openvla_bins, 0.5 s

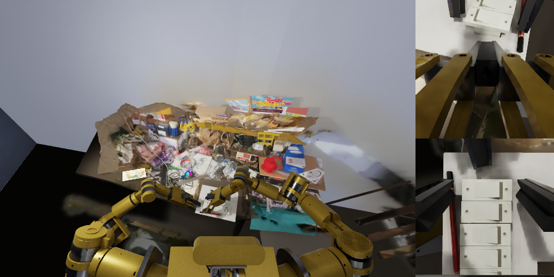R -15 412 1197, -44 51 74, 21 -74 64, 70. L -60 412 1201, 66 48 58, 3 76 -65, 0. Camera 1198, 1 -66 -75

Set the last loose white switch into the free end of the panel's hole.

128 113 109 128 128 128 197 128 128 128 128 128 128 0
